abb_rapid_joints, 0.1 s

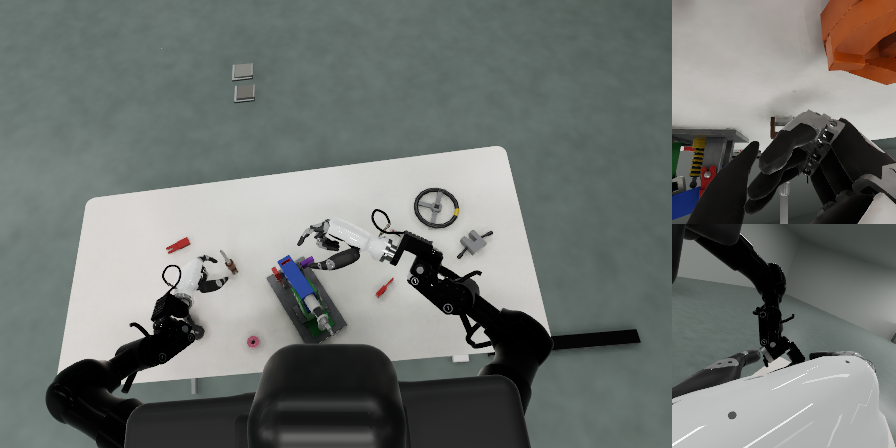R joints 39 -24 41 87 -68 10 21, 362 26 333, -42 91 5, 86 38 35, 42, tips -36 114 223, -29 172 204, -40 120 159, -60 125 150, -80 130 142. L joints -41 46 -2 -84 58 32 16, 446 278 37, 41 -69 -59, 86 51 0, 53, tips 36 110 226, 29 179 206, 41 123 159, 61 128 151, 82 135 145. Camera 22 -29 1224, 41 -1 -91, -6 -100 -2
T_ROB_R: MoveAbsJ [39.3,-23.8,41.3,86.9,-67.8,10.3,21.4], vmax, fine, tool0;
T_ROB_R: g_MoveTo 42.3;
T_ROB_R: Set_thumb [-36.2,113.7,223.3];
T_ROB_R: Set_index [-29.3,171.8,204.0];
T_ROB_R: Set_middle [-39.6,119.9,158.6];
T_ROB_R: Set_ring [-60.0,125.0,150.0];
T_ROB_R: Set_little [-80.1,129.9,142.2];
T_ROB_L: MoveAbsJ [-41.4,46.4,-1.7,-83.8,57.5,32.1,15.9], vmax, fine, tool0;
T_ROB_L: g_MoveTo 53.1;
T_ROB_L: Set_thumb [35.9,110.1,225.7];
T_ROB_L: Set_index [29.2,178.5,206.5];
T_ROB_L: Set_middle [41.0,122.7,159.2];
T_ROB_L: Set_ring [61.3,127.8,151.1];
T_ROB_L: Set_little [81.7,134.6,144.6];

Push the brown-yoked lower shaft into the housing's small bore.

T_ROB_R: g_MoveTo 45.0;
T_ROB_R: Set_index [-29.4,170.9,204.1];
T_ROB_R: Set_middle [-39.5,119.9,158.5];
T_ROB_R: Set_little [-80.1,129.9,142.0];
T_ROB_L: MoveAbsJ [-41.4,45.1,-1.8,-82.8,57.7,32.2,16.1], vmax, fine, tool0;
T_ROB_L: g_MoveTo 58.4;
T_ROB_L: Set_thumb [35.9,110.6,225.7];
T_ROB_L: Set_index [29.2,178.2,206.5];
